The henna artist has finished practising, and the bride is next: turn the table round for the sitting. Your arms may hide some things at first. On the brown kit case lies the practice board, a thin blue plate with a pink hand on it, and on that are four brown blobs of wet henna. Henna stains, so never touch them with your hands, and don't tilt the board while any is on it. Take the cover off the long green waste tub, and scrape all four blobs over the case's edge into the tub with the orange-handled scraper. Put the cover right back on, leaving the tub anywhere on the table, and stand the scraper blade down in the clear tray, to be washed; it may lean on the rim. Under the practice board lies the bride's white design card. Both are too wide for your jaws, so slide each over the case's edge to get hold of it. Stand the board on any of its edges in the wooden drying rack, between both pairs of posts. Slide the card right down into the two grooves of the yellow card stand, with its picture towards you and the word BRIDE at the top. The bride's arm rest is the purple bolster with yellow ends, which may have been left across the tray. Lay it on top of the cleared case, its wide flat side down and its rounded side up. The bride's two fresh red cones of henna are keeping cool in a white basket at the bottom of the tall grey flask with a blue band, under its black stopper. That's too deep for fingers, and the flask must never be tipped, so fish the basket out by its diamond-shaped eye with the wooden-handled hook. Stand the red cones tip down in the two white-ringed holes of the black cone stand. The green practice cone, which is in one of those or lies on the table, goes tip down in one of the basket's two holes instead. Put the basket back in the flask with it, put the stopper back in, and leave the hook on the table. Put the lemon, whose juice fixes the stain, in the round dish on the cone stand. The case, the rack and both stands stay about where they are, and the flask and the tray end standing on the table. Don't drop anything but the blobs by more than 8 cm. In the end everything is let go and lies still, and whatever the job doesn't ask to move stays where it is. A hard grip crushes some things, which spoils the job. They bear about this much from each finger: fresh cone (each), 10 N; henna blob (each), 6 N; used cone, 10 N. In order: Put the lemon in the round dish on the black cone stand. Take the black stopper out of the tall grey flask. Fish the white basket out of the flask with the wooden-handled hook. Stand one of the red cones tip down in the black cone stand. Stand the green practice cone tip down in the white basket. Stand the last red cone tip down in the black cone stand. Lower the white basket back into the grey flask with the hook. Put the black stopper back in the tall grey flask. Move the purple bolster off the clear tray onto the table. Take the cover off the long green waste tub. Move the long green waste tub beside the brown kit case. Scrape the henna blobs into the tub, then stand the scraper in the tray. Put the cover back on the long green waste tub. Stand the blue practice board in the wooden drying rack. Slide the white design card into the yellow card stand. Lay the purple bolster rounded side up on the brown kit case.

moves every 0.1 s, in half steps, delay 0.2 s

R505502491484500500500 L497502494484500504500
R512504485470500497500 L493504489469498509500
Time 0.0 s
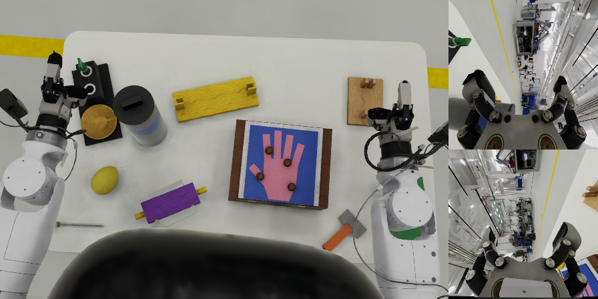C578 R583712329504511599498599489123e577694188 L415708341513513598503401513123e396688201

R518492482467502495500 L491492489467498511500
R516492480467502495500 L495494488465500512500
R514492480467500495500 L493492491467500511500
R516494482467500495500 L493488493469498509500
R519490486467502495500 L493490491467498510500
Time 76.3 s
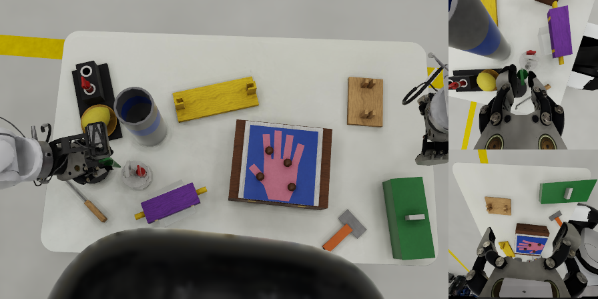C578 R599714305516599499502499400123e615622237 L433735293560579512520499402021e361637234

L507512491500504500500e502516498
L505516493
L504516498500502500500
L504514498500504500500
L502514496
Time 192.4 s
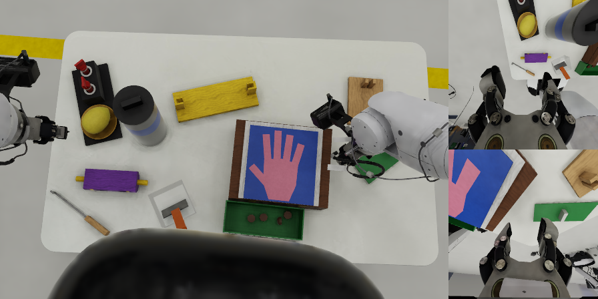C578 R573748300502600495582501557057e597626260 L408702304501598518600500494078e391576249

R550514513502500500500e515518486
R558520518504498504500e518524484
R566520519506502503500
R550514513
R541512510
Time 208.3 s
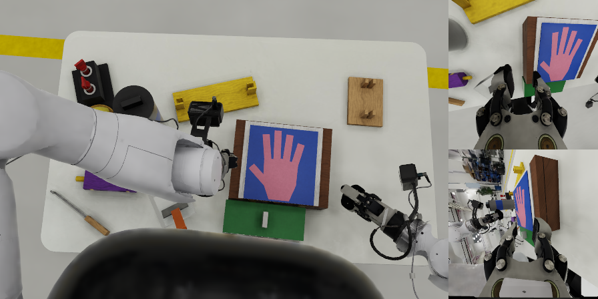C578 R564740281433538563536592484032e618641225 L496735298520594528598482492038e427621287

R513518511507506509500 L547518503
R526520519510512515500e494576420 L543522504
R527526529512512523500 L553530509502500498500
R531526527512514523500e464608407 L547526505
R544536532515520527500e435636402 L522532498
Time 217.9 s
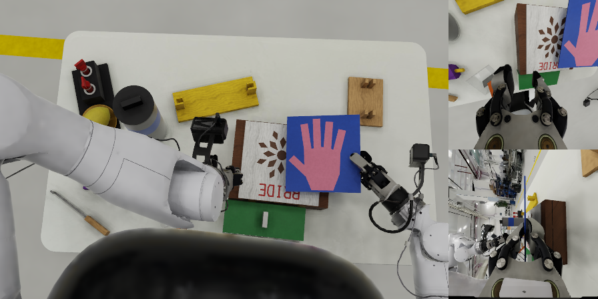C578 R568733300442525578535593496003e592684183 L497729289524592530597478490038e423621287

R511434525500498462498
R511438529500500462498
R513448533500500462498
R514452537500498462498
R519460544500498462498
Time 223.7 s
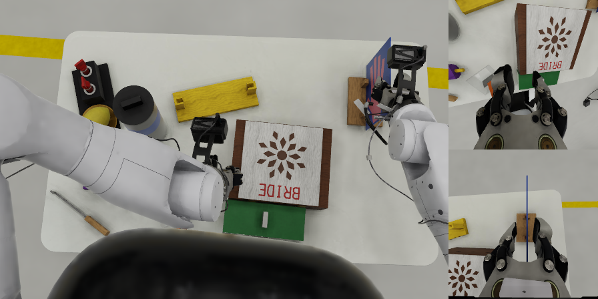C578 R589728339506567574600501491035e604676217 L497729289524592530597478490038e423621287

R502472462501500512500
R500468446501498526500
R507466449502498522500
R509468447502500522500 Le506490499
R500468438501498530500 Le508490499
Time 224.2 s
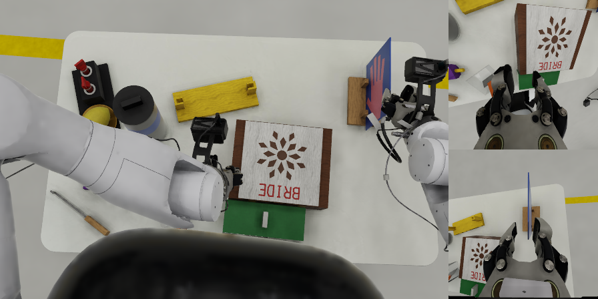C578 R589719328495567574598516492035e611669205 L497729289524592530597478490038e424620287

R505476451500498520500
R505488453500498522500
R494490446502498534500
R496508446500498538500
R491522455500498540500
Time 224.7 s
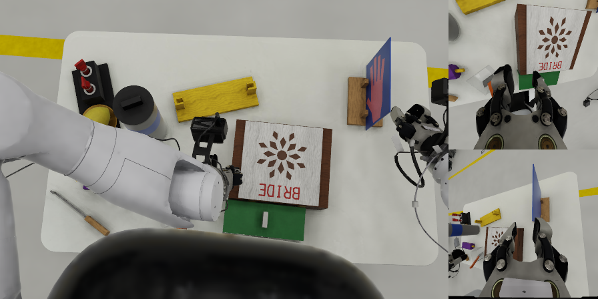C578 R587713315476562575590542494035e613662193 L497729289524592530597478490038e424620287

R490542463500500538500
R487552471500500538500
R483560472498500540500
R481560476500500540500
R482554480500500536500 L516518518
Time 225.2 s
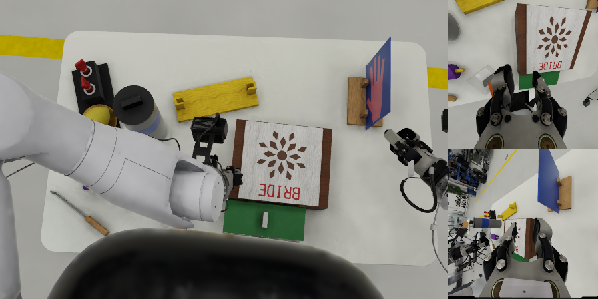C578 R583723306454548574570572497035e608668185 L497729289524592530597478490038e425620287

R484550482500500534500 L534534537
R489536487501500526500 L532534539
R491540487501500526500 L532536537
R487540487501500530500 L537540542
R489540487499502524500 L532534537
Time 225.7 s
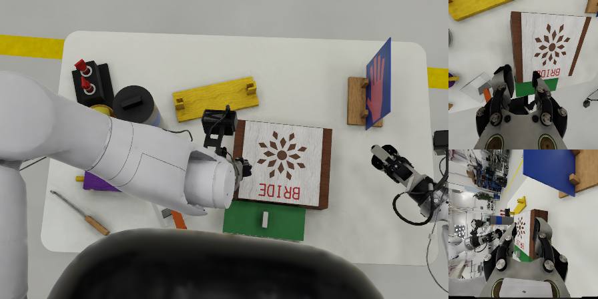C578 R579734301441532574546589499035e601678188 L504736295524592530597478490038e431624287

R486542485501500528500 L523536528
R482548482502498536500 L519542524
R482560482500500538500 L509544513
R482552486502502536500 L502538504
R489536493500502522500 L498526498
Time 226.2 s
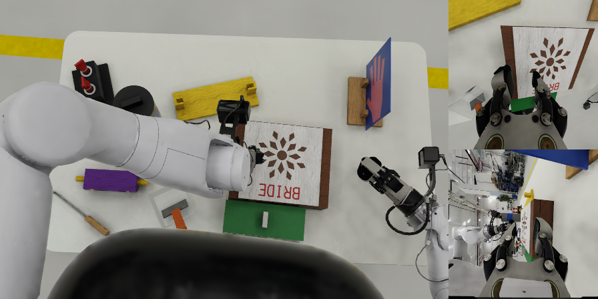C578 R574746296432513573518598499035e593687195 L510745302524592530597478490038e438631287

R486526499500502516500 L498510502e494514499
R482516500501500514500 L500502502e492510501
R480518498499500512500
R482508504501502506500
R485502506 L498500504
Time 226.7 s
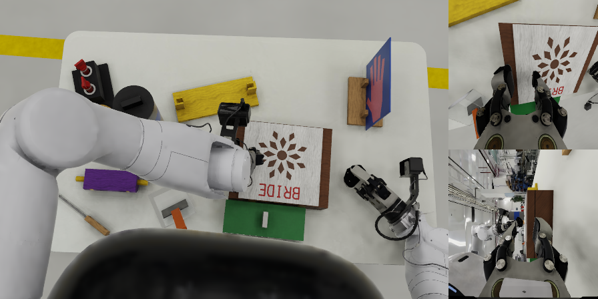C578 R570753294431502572502600499035e585693205 L510748302524592530597478490038e438634286

R484498504
R486502499
R484500500
R484500502
R490500499
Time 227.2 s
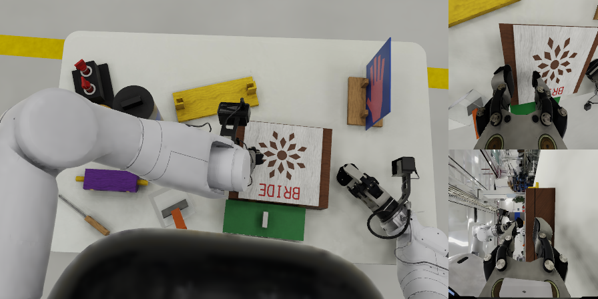C578 R566753295432501573502600500035e584694205 L510749302524592530597478490038e438635286

R496502498
hold
hold
hold
hold
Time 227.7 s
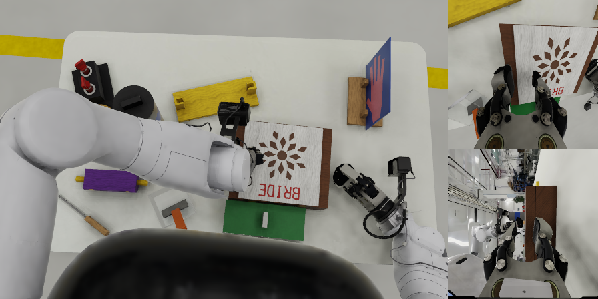C578 R565753295432501573501600500035e583694205 L510748302524592530597478490038e438635286

L502508500
L502516500
L504516498
L504512496
L510506495
L515504494
L521502494
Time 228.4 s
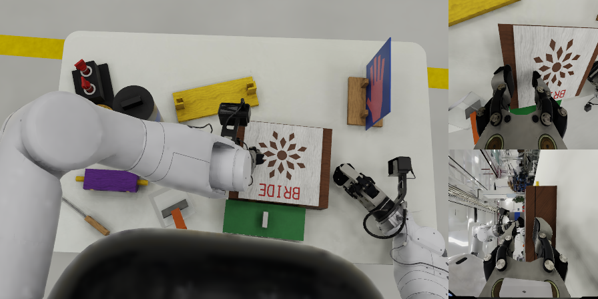C578 R565753295432501573501600500035e583694205 L511751303524592531597478491038e440637286

L525502493
L529500493
L531500491
L531500491
L531502491
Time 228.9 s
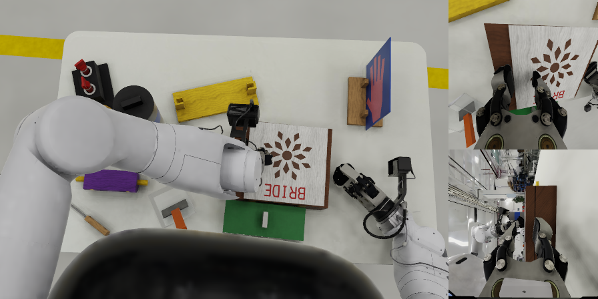C578 R565753295432501573501600500035e583694204 L516751302523592531597479491038e444639285

L531502491
L531502489e513516493
L531504485e513518493
L533504485
L533504485
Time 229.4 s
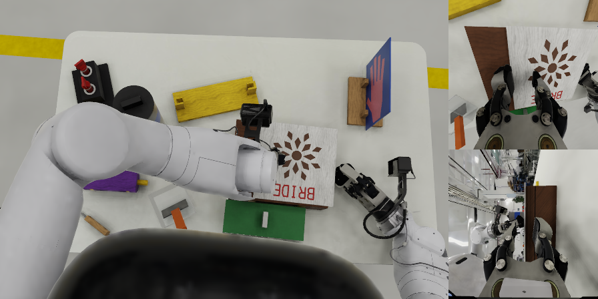C578 R565753295432501573501600500035e583694204 L523751303523592532597479491038e448641283

L500500500500500500500
L500500500
L495502509
L506502499
L501502494
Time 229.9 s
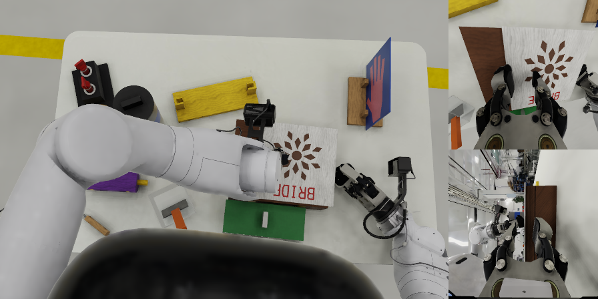C578 R565753295432501573501600500035e583694204 L524751303523592532597479491038e448641283

L500502496
hold
L485492494496500500500
L471484489494502499500
L471494495
L482508498
L492514497
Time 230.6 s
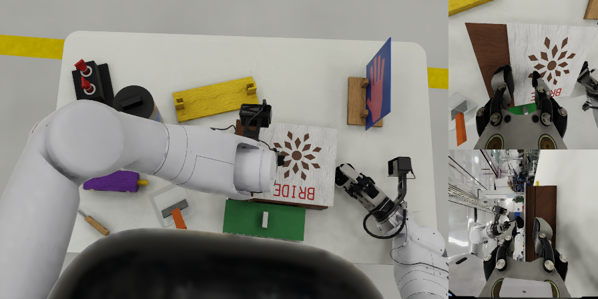C578 R565753295432501573501600500035e583694204 L520749302524593529597478491038e446640284

L498512496
L508506499
L514502499
L516502496
L518502496
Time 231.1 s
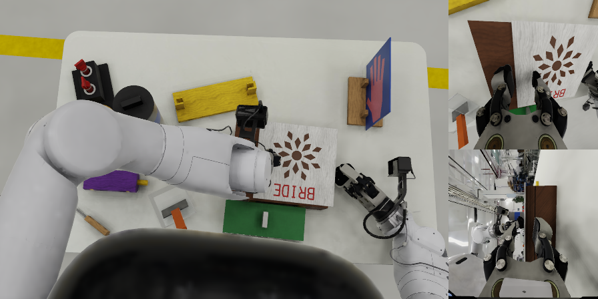C578 R565753295432501573501600500035e583694204 L520752302524593530597478491038e445641284

L519502494
L500500500
L500500500
L486500501
L490500501
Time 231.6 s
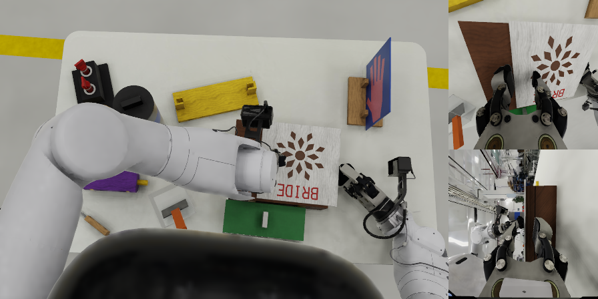C578 R565753295432501573501600500035e583694204 L522752302524593529597478491038e447641284

L494500501
L496500500
hold
L498500502502500502500
L500498504
L508498501
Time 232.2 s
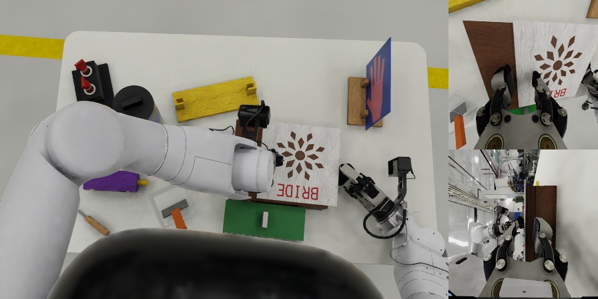C578 R565753295432501573501600500035e583694204 L521752302524593530597478491038e446641284

L514498501
L518498498
L520500496
L520500496
L520500496
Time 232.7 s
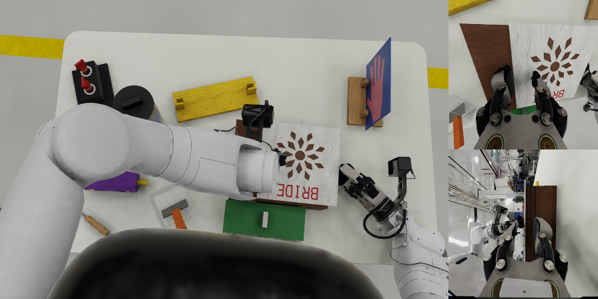C578 R565753295432501573501600500035e583694204 L523751302523592530597479490038e448641283

L521500494
L521500494
L495478492
L469456491
L447456491
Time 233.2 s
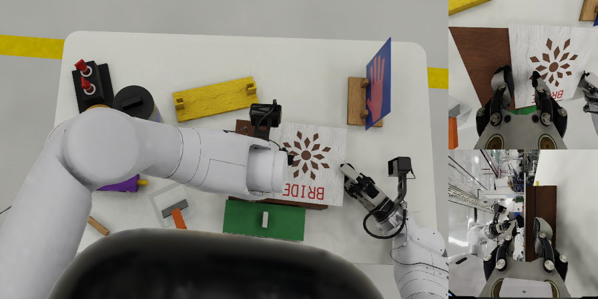C578 R565753295432501573501600500035e583694204 L526750301523593530597479490038e448640283

L440470482
L435482473
L435478475
L437474474
L443476478
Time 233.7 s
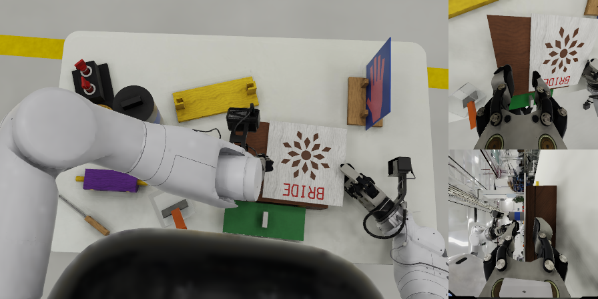C578 R565753295432501573501600500035e583694204 L511742296523593530597479490038e436633286

L464484486
L460458486
L448428481
L467448491
L492480501e494480499
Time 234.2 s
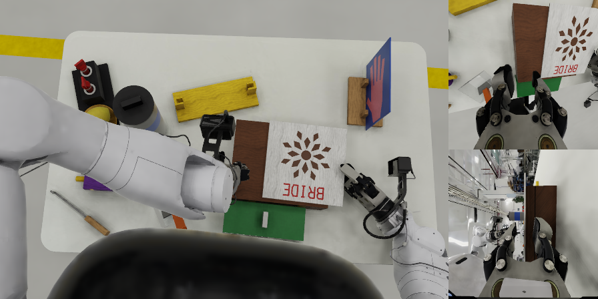C578 R565753295432501573501600500035e583694204 L498733291523593529597479491038e425627287

L500496500e506492501
hold
hold
hold
hold
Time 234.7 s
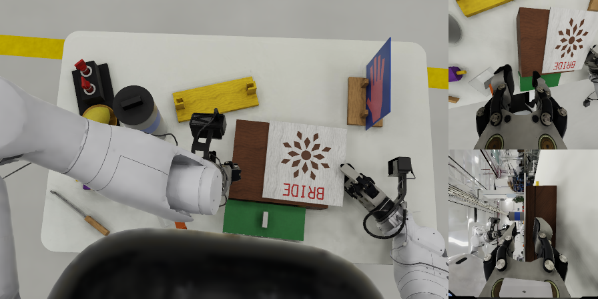C578 R565753295432501573501600500035e583694205 L497730291523593530597479491038e421622287

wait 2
R494498505
R491498507
R487498507
R492500505500498502465
R496500502500498502465
R500498504500500500479
R498498502
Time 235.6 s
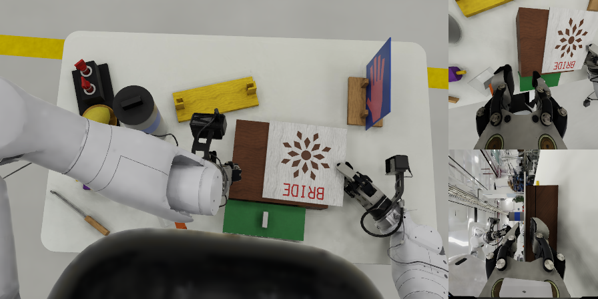C578 R563753296431501573501600500003e583694205 L497730291523592530597479491038e422622287

hold
hold
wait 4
R498458500 L506462519509492487500
R498418502498502502498 L510424537515486472500
R491414513501512506498 L511408547515486468500
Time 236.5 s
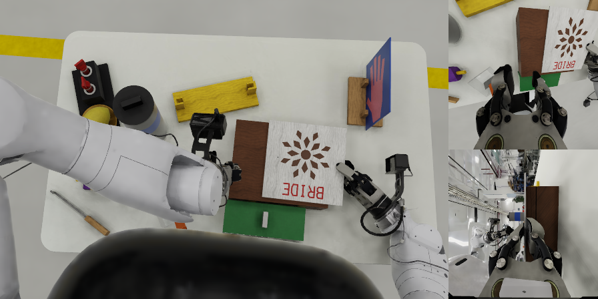C578 R563751297432502573501600498003e583694202 L497728292526591533597475492038e419621286

R480434524497520512498 L509408547515486468500
R473452527495522515498 L509418545515486470500
R475460529497522514498 L506430538513488474500e448504481
R478470524497518512498 L505444530510490481500e458510486
R477468531495522515498 L507448531510488477500
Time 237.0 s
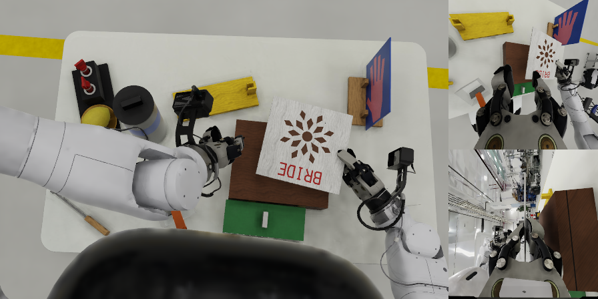C578 R559735303444499583491600495003e584691188 L500706303544575549587451498038e406618282

R474460539494528519498 L510442537513486470500
R468454540496530521498 L508450539515484468500
R468454540496530521498 L510460539515486468500
R468456540494530521498 L510476535513486470500
R466456542494530521498 L510482539513484470500
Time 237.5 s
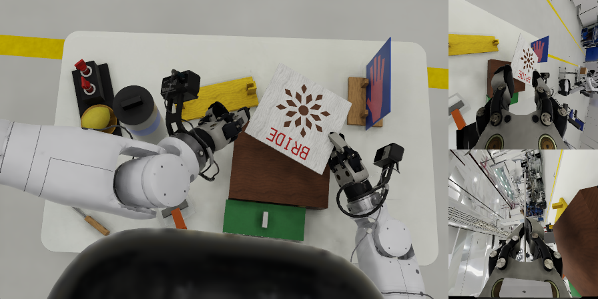C578 R553727312467498594475597493003e574694183 L504692312555555562571430500038e399622280

R466456542496530521498 L512492535511486473500e502552500
R466454542496530521498 L513496533512488477500e506550501
R479466526499518512498 L506502519505492487500
R480468524499514512498 L507506513502498496500
R487474528495520513498 L510504517
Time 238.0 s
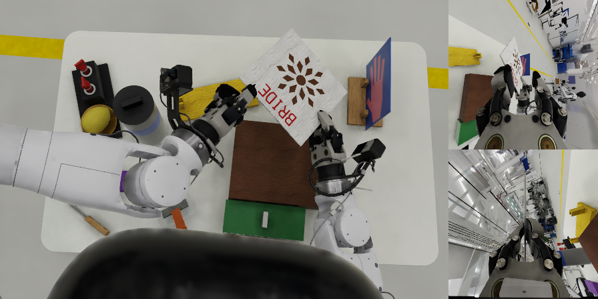C578 R546718321490500599460592496003e560698184 L506689320558536573554416499038e399631280

R477466529499518512498 L510506517502498498500
R486476518501510508498 L505504512
R491482513499508508498 L505504510
R494484515499510506498 L505504510
R490480515501510506498 L507506509
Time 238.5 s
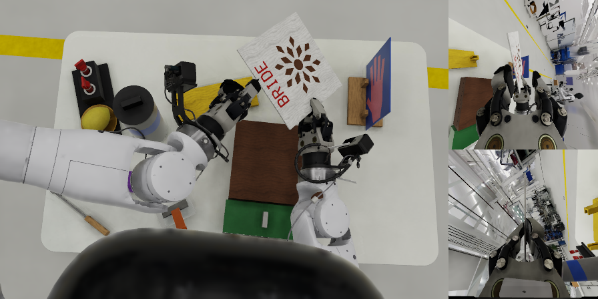C578 R543715326503504600453588498003e551699186 L508689323558534574553415498038e401633281

R492484515499508506498 L505506508
R491486513499508506498 L505504508
R493484513501508506498 L505504508
R493484513501508506498 L505504508
R495486511500506504498 L503504506
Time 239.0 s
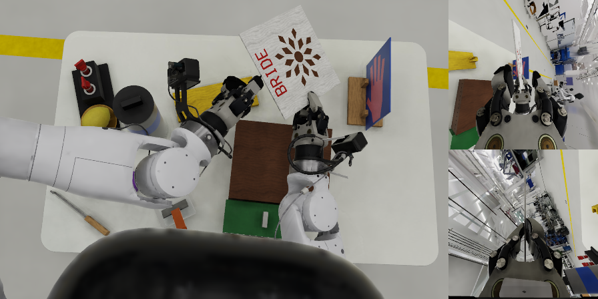C578 R541712329509505599449586500003e546700189 L510690325558534574553415498038e402633281

R497492506 L500504504
R500494502
R502496502
R502496502
hold
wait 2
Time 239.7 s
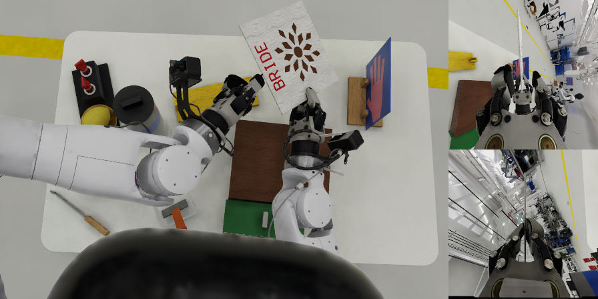C578 R540711330512506599448585501003e544700190 L510690326557534574553415498038e404634282

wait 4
L511508513
L521516526
L523518530498500498500
L521516526
L512510517
L509508513
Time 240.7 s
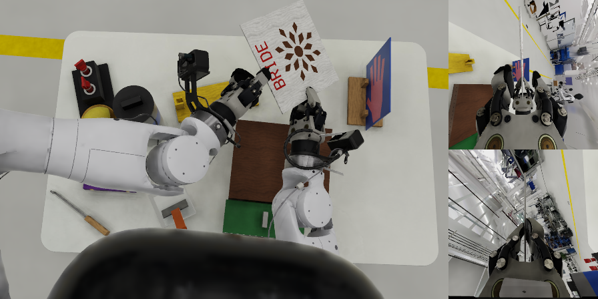C578 R540710330512506599448585502003e543700190 L514694331558534574552415499038e407635283

L512508515
L511506513
L509506511
L505504508
L505504508
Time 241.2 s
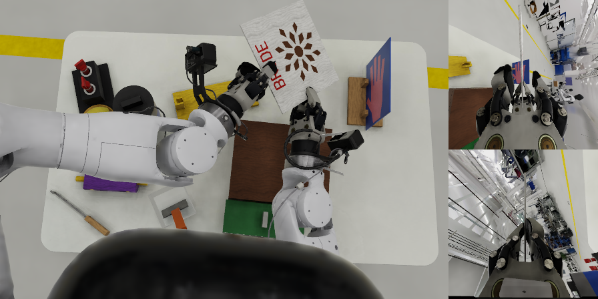C578 R540710330512506599448585502003e543700190 L517695334558534574552415499038e410637284

L507504509
L507506509
L505504506500498500462
L502502502500498500462
L500500500500500500476
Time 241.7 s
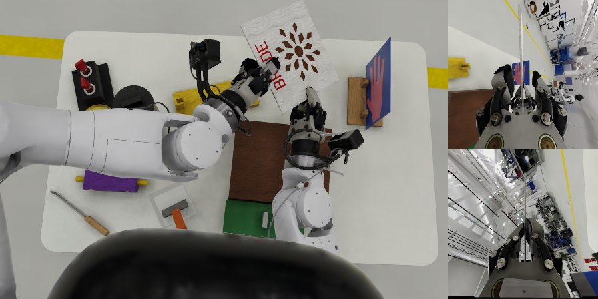C578 R540710330512506599448585502003e543700190 L519696336558534574552415499024e412637284

hold
hold
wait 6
R500502500500500500533
R500502500500500500533
R500500500500500500524
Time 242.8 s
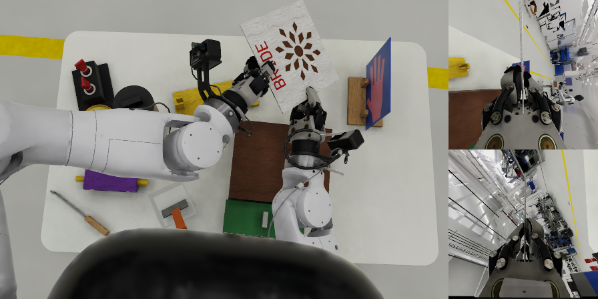C578 R540710330512505599447585502011e543700190 L519696336558534574552415499003e412637284

R500498500500500500507
hold
hold
hold
hold
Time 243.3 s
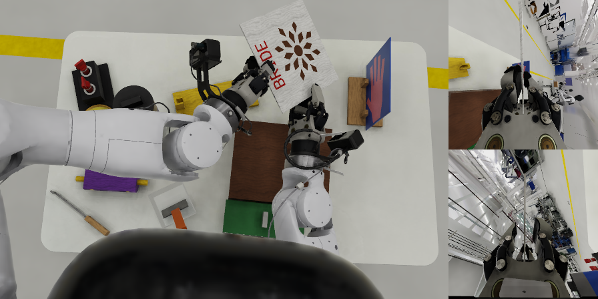C578 R540710330512506599447585502035e544699188 L518696336558534574552415499003e412637284

R497500470
R496498440
R494502444
R513504448
R530500445
R531504451
R535504454 L494498503503510508498
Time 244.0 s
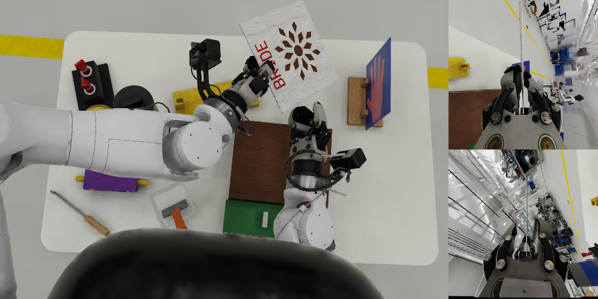C578 R543710317512505599447585502035e545696178 L519696336558534574552415499003e412636284

R543504449 L486494505504520516498
R543504451 L479492514504516518498
R523504473 L477490514504520520498
R507502491 L477490512504528524498
L470486519507526525498
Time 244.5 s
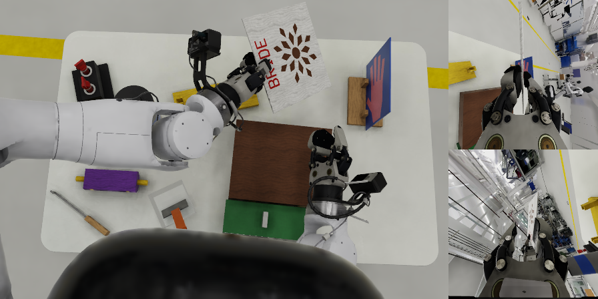C578 R551710307512506599447585501035e550692168 L517696336564540565561422488003e409630284

L470486521507526525498
L472490519506528523498
L470490521506526523498e487466491
L470494519507526525498e493470493
L472494519507526525498
